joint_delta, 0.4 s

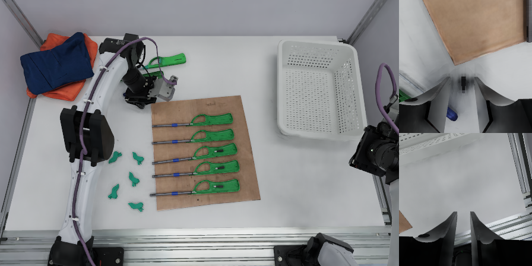R joints -22 65 62 -57 1 0, 226 -400 185, 45 -20 -87, -40 -92 0, 20. L joints -12 155 149 -85 21 94, 493 186 15, -11 -35 -93, -96 27 1, 28. Camera 10 10 870, 39 -2 -92, -1 -100 1

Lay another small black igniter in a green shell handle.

R500500500500500500499 L499503506496496498472
